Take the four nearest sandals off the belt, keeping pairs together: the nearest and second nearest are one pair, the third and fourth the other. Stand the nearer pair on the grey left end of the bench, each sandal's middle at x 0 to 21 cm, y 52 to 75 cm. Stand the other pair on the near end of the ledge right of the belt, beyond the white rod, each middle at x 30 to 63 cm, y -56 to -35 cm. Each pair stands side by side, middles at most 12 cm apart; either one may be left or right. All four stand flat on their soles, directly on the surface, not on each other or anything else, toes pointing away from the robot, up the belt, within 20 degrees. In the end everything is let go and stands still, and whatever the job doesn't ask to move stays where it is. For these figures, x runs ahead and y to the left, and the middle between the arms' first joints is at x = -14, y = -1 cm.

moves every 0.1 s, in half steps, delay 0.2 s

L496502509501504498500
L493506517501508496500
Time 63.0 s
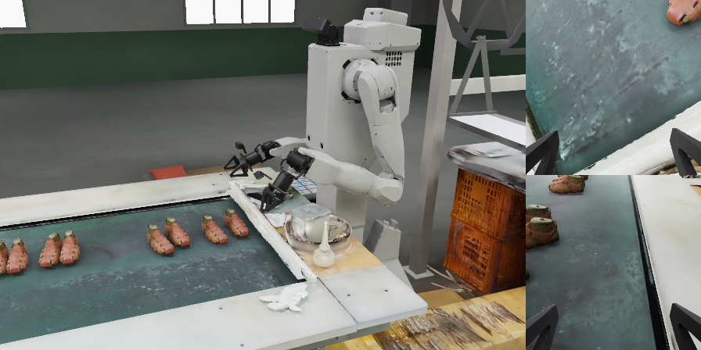C520 R462687769414537465463500593089e611672823 L505682654446581477520539590089e623681711

L480510546502522494491e479500522
L470512568501534492491e474502518
L457514595505548493491
L453518610508560497500
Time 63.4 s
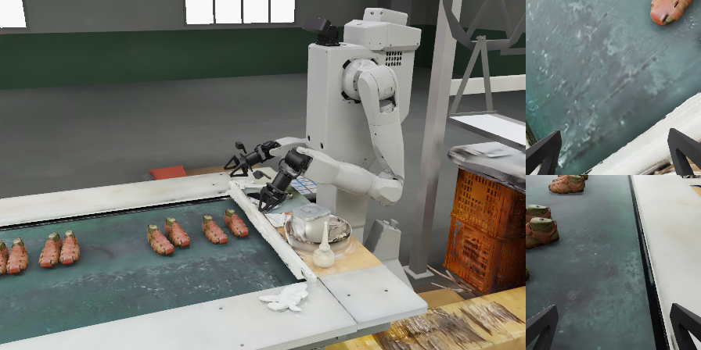C520 R462687769414537465463500593089e611672823 L502684661447583485533537587080e622681710

L450528601510558502494
L444538601514554503500
L443542602509544493500e456504457
L443536602502534484500e439504448
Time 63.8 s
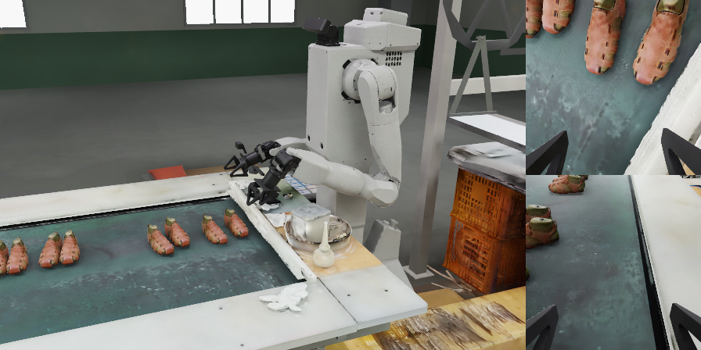C520 R462687769414537465463500593089e611672823 L492689685447583515566530568073e616682707

L451526576487522478500
L455518549477512476500
L463520541476510478500
L466526543480510479500e429494473
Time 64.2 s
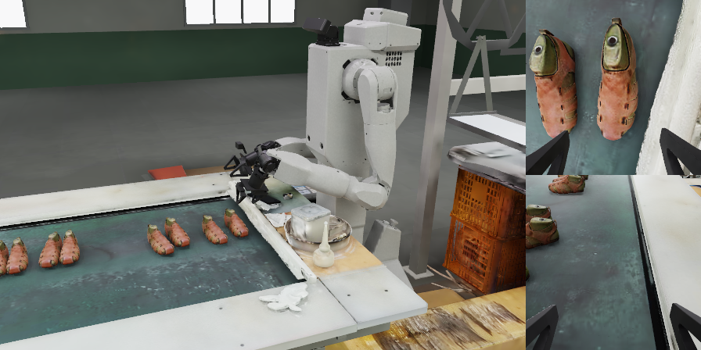C520 R462687769414537465463500593089e611672823 L483696705464591519582522553073e605682701

L474534524484504485500e453494484
L478538507488502491500
L488528498493500495500
L496520500
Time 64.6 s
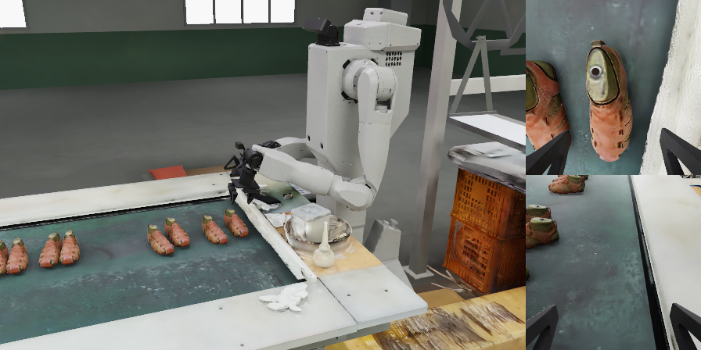C520 R462687769414537465463500593089e611672823 L478702712475596510587518546073e595682698

L497508501
L498504499
hold
hold
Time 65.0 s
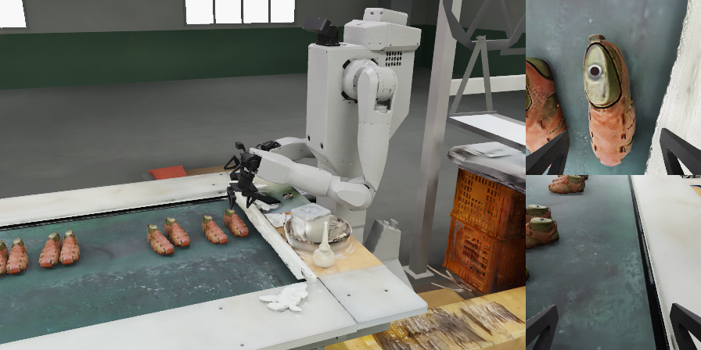C520 R462687769414537465463500593089e611672823 L478705712476597509587517545073e594682698

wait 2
L486524503496500499500
L472544511493500497500
L472554513494502498500
L479544511
L486538508
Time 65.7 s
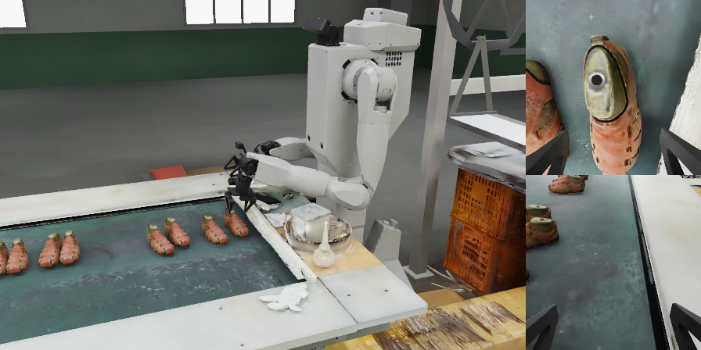C520 R462687769414537465463500593089e611672823 L474712713477597505588518545073e592681699

L493524502
L495520502
L494518504
L496522505
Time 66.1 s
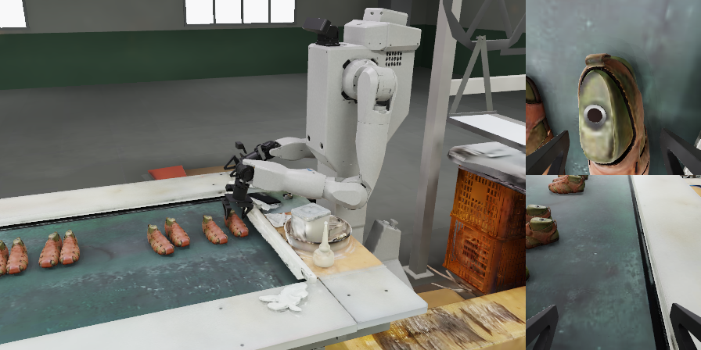C520 R462687769414537465463500593089e611672823 L472718713477597505588518545073e591681701

L496518505
L497514503
L497514503
L497514503e495500492
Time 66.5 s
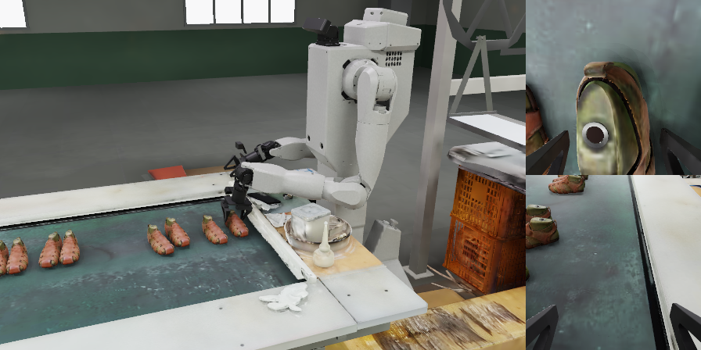C520 R462687769414537465463500593089e611672823 L471721714477597505588518545073e591681701

L497512503e495500492
L498508499500500500460
L498502495498498499460
L498500495498500499460
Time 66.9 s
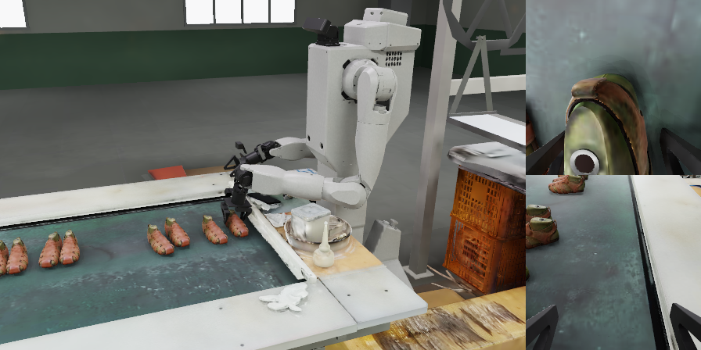C520 R462687769414537465463500593089e611672823 L471724716477597507588518544058e591681702

L499500497500500500460
L500498496500500500460
L499500497500500500460
L499500497
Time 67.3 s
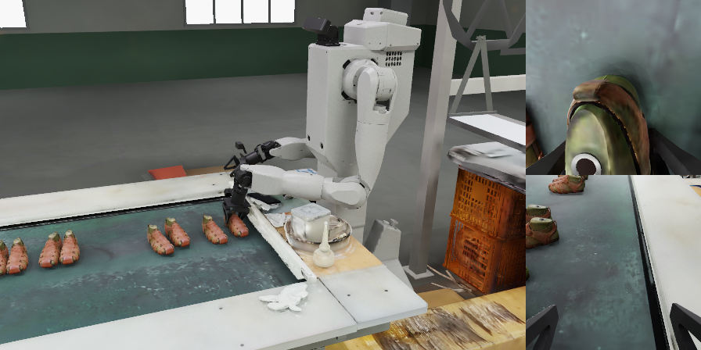C520 R462687769414537465463500593089e611672823 L471724715477597506588518544054e590681701

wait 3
R497500497501498498500 L499490497
R495500492501494498500 L499478497
R485502479500486496493 L506444496498502506490
R474502468500478494493 L505408493498502512490
R462504460498470489492 L518386477496514522490
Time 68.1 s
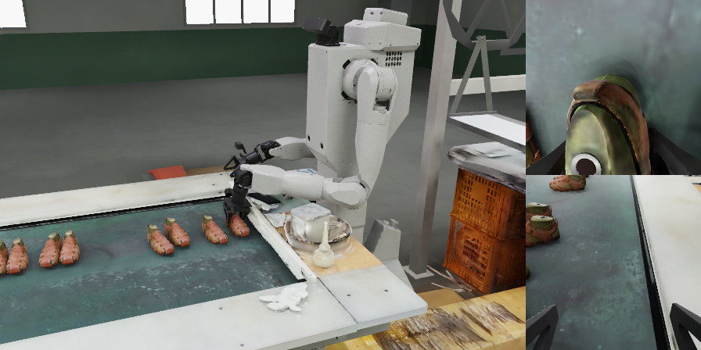C520 R461687767416539462459501591086e607673824 L472721715478597506588517544054e592681699

R455500455494466487500 L535390466495526528490
R453500456492468486494 L545418451496538526490
R454500459491468486500 L548448443497542518490
R459502461489470483500 L540466441498548512490
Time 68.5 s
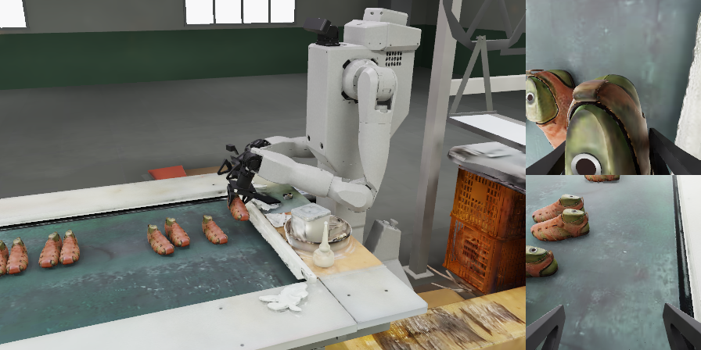C520 R455689758431545443441510580077e592676830 L476699709463592510590533529054e598681690

R460500465491470484500 L534468440498550512490e537476392
R464500467491470484500 L529472436498550510490e527470386
R465500469493472484500 L529476432500552506490e520462383
R467500474496474483500 L523474419499554504490
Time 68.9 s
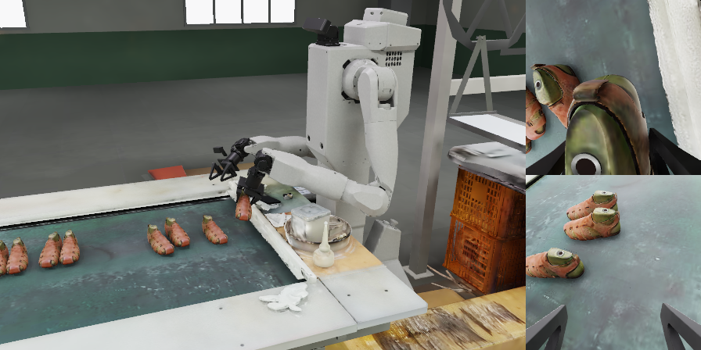C520 R449690750452547426427525563074e573678834 L485695699464590523593538498054e606678672

R470498473496474483500e397482533 L517476417497552503490
R470498478498474484500e398476536 L515478416496548500490
R468500488501476487500 L517480418496548499490e491436389
R468498490502478488500 L514480413493544495490e485424383
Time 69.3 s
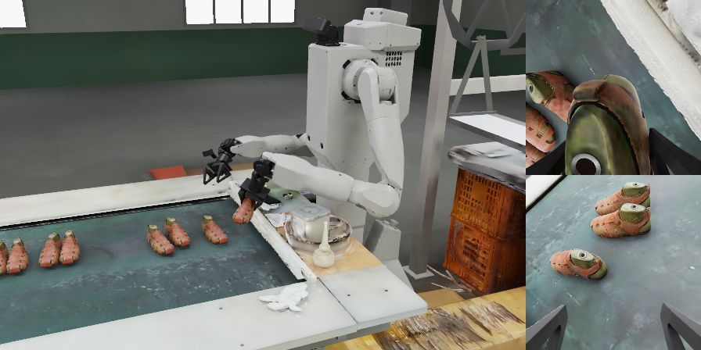C520 R446691743475548416420538546074e555676838 L490692684475590535586538464054e608669652

R473496485502478488500 L514476396491546495490e482412379
R479496481502476488500e410466521 L512474380486542492490e478408386
R475494486502478490500e412462522 L505468371484534492490e475408398
R472496495505480491500 L502466374482524491490
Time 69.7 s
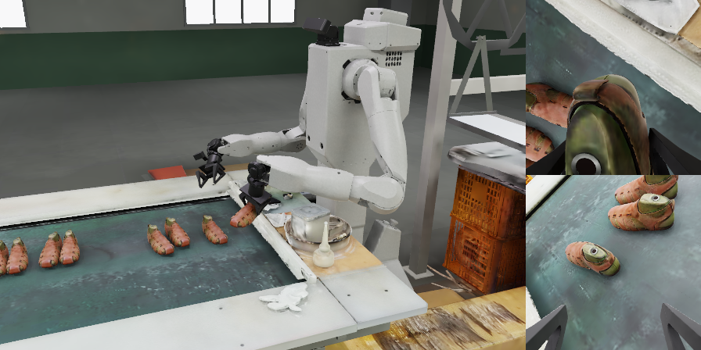C520 R443692739493550414417545533074e539671841 L494691670490592537573532440054e606657634

R470494495505482493500 L496464383482514491490
R476492491503480493500 L499468392480508490490e483424438
R479496488505480493500e425460501 L504472401480504490490e487420439
R476496489507480494500e425458499 L518468387478500489490e502418441
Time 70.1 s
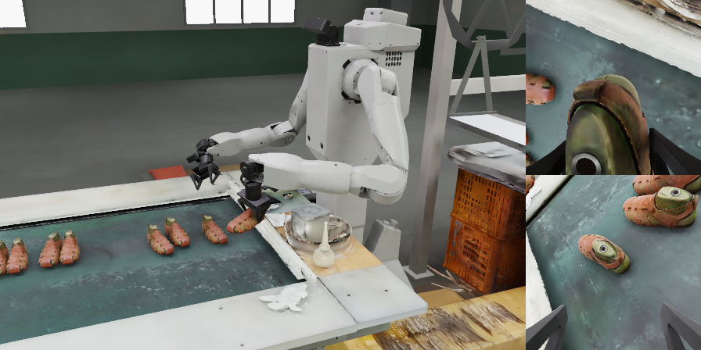C520 R441692736511552415417551520074e524665842 L496686647502597526567517428054e603643620

R472490494506480496500 L525460357474496490490
R468488494505482498500 L540464370475494492490
R474490490505482498500 L554478399481496493490e544424457
R479494488505482498500 L569492422485498494490e560418457
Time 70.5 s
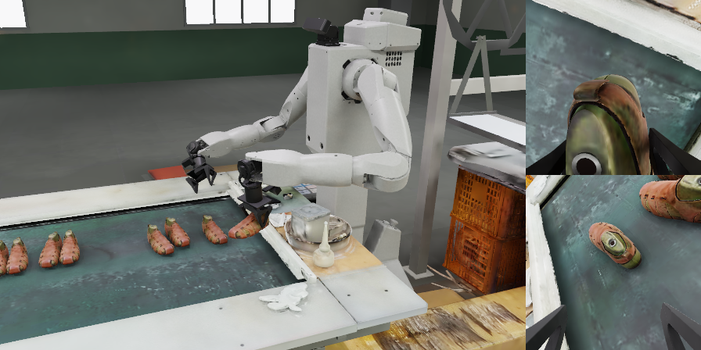C520 R438692734526554420417555510074e512658840 L502681624510599510569500427054e605629611

R480494486505480498500e438460476 L580492422486500497490
R476492484505480498500e438458472 L583486425487502501490
R473488485506480500500 L590494434489502500490
R469486486506480502500 L596508456494504498490e579410479
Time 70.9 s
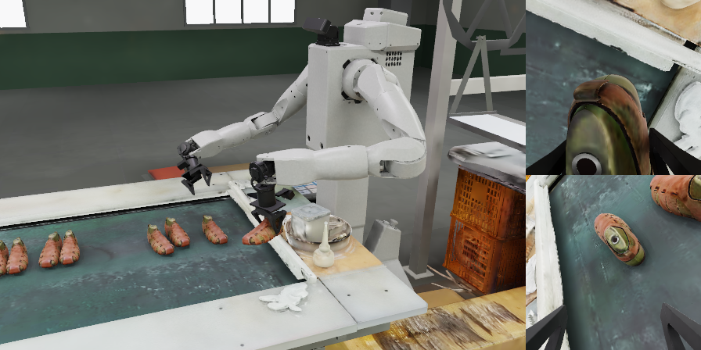C520 R438694731540556427419559500074e501652835 L515680610511599503569494428054e616616605

R472488483506480502500 L600516464496506499490e577404485
R478492474506478502500 L601508462495508502490e577396489
R481492471506476502500 L601500455496510505490e577386495
R477492472504476506500 L617512457497512501490e573376500
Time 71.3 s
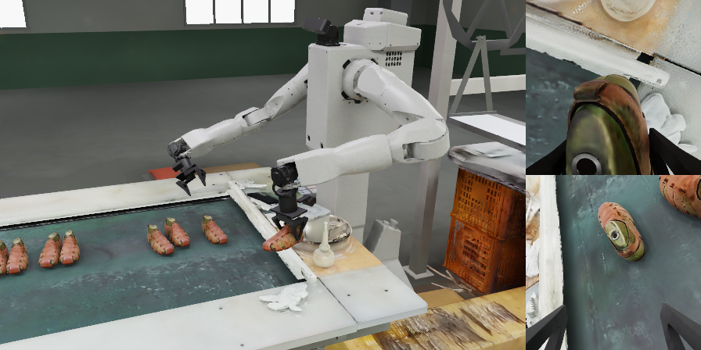C520 R434694730550559437419559491074e491645828 L531683604510600501567494426054e630600602

R475490471505476508500e451452443 L626520463499512502490e565370504
R474492468506474511500e453450439 L627520466501514503490e558368510
R470490467506472513500 L630520464504516506490e548364514
R458486454502472522500 L649540470507518503490e538372517
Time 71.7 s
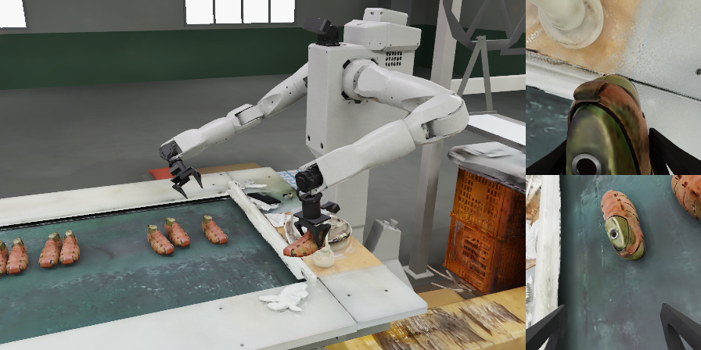C520 R432696726558564450420557480074e484639816 L547686599506600501562497421054e641582602

R459488445500470528500 L658550473509518499490e530386518
R459498439497470540500 L651556481511520498490e516416515
R457502434493472547500e482466448 L632558485515520499490e507446509
R456506436490478548500e487476472 L601560490516518498490
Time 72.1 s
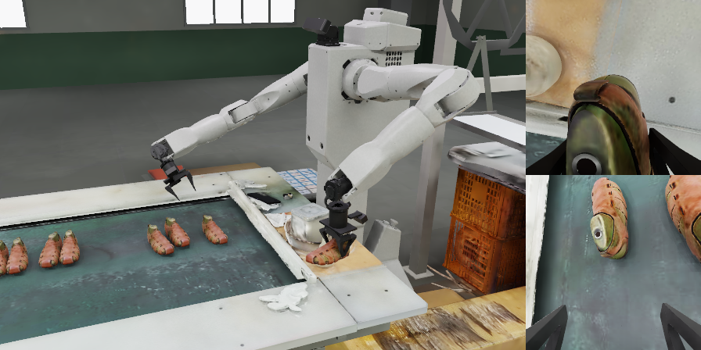C520 R423696718554576462416541463074e478632803 L571695597504600508551505414054e646567604

R456506442488482549500 L575562495514516497490
R461512451485488544500 L543554504513514499490
R473522459486492535500 L528546511511510498490
R486532471491496524500 L514532514510506497490
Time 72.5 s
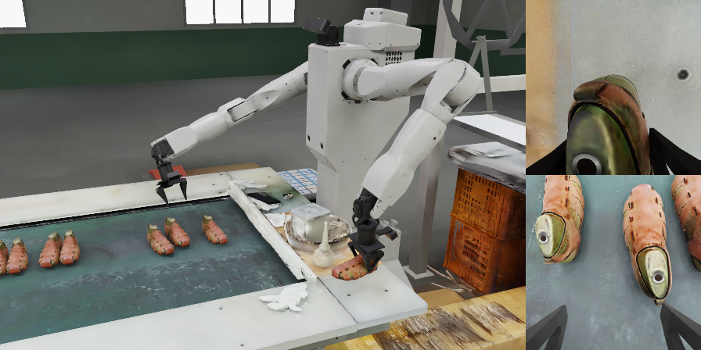C520 R414698705530587460414507450074e477629798 L587705593506599516540512409054e646564605

R497540480494498515500 L511522511507504498490
R506534490498498506500 L506514507e489504496
R508522490 L506506500e489498496
R502508494 L509506504
